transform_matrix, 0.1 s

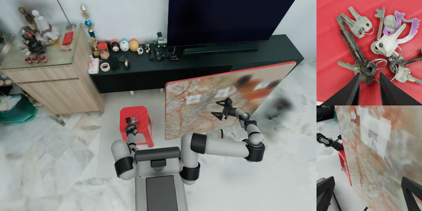R 354 -415 506, 53 76 -37, 82 -57 0, 89. L 479 222 21, 59 8 -80, 21 -98 6, 25. Camera -158 6 1463, 51 -4 -86, -8 -100 -1
right matrix: 0.212 0.819 0.533 0.354 0.307 -0.573 0.760 -0.415 0.928 0.002 -0.373 0.506; gripper: 0.089
left matrix: 0.781 0.205 0.590 0.479 0.200 -0.977 0.075 0.222 0.592 0.059 -0.804 0.021; gripper: 0.025

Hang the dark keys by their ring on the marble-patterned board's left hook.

right matrix: 0.212 0.820 0.532 0.354 0.307 -0.573 0.760 -0.415 0.928 0.003 -0.373 0.506
left matrix: 0.777 0.204 0.596 0.485 0.199 -0.977 0.076 0.224 0.597 0.060 -0.800 0.020; gripper: 0.024
